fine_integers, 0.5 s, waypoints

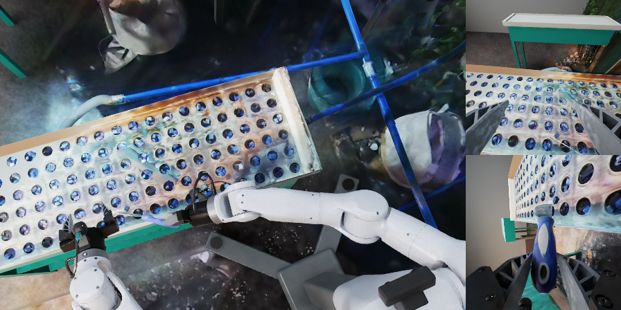R 412 423 113, 15 87 -47, -10 -46 -88, 30. L 501 589 265, 82 -1 -57, -1 -100 0, 83. Camera 251 293 1465, 20 -8 -98, -39 -92 0
41215,42305,11285,-20549,1999,-920,2962,50130,58889,26493,27772,-202,14564,8259

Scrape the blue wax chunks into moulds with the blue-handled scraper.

42960,40562,10802,-20570,1982,-885,0,50140,58885,26498,27784,-205,14560,8260
